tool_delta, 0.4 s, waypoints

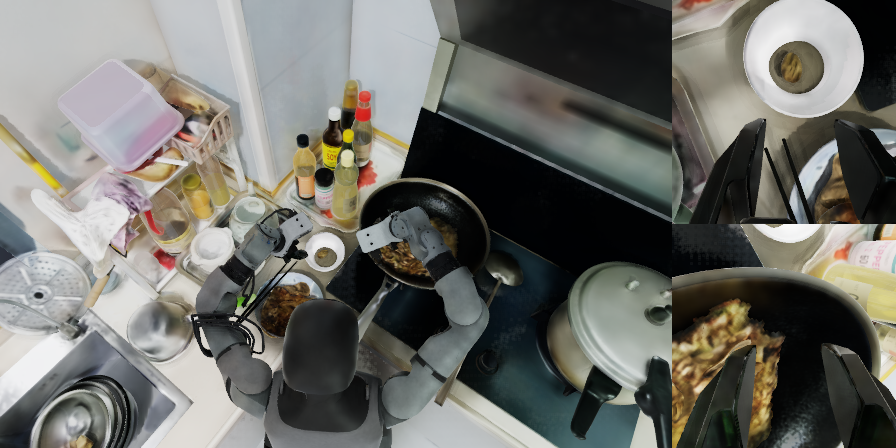R 117 825 489, -26 88 39, -36 -46 81, 35. L -78 909 488, 47 83 29, 53 -1 -85, 40. Camera 1017, 1 85 53, 100 -1 0

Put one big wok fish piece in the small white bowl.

R403402511536506508506 L520504572495485508501
